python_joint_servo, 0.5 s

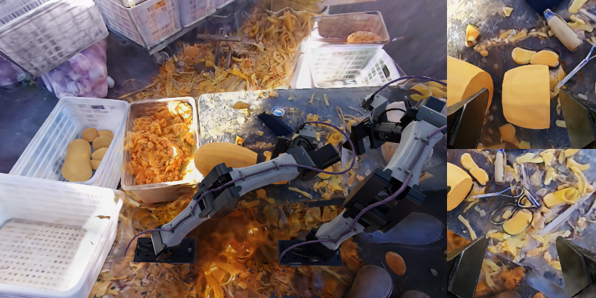R joints -40 96 97 -75 -46 -68, 323 -391 246, 60 42 -68, 57 -82 -1, 87. L joints -66 133 123 -55 -52 -45, 312 -174 147, 82 7 -56, -6 -97 -22, 86. Camera -132 29 909, 52 2 -85, 2 -100 -2
right.servo_j([-0.692, 1.676, 1.689, -1.306, -0.794, -1.179])
right.gripper.move(0.087)
left.servo_j([-1.158, 2.328, 2.151, -0.964, -0.899, -0.781])
left.gripper.move(0.086)

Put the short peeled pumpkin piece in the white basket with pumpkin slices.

left.servo_j([-1.167, 2.379, 2.154, -0.951, -0.928, -0.764])
left.gripper.move(0.087)
